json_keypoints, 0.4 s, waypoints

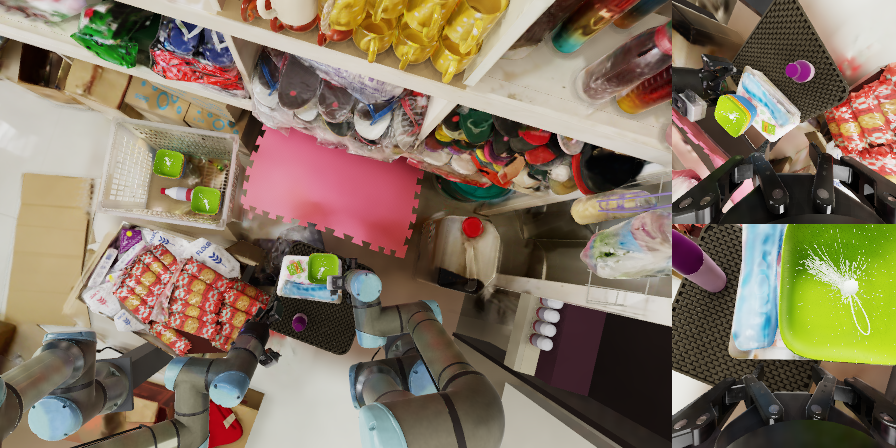R 259 -302 371, 0 9 -100, 100 -7 0, 75. L 213 -55 512, 45 -21 -87, -42 81 -41, 63. Camera 366 -223 1629, 6 -4 -100, -8 -100 4
{"right": {"points": [259.0, -312.3, 490.8, 211.8, -298.3, 371.4, 307.0, -305.0, 371.2]}, "left": {"points": [158.8, -30.3, 616.5, 195.8, -21.8, 495.4, 230.6, -88.7, 529.6]}}

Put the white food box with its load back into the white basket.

{"right": {"points": [258.7, -312.0, 490.6, 211.7, -298.3, 371.2, 306.5, -305.1, 371.0]}, "left": {"points": [248.1, -47.0, 611.8, 232.9, -27.3, 486.1, 306.9, -76.2, 501.8]}}
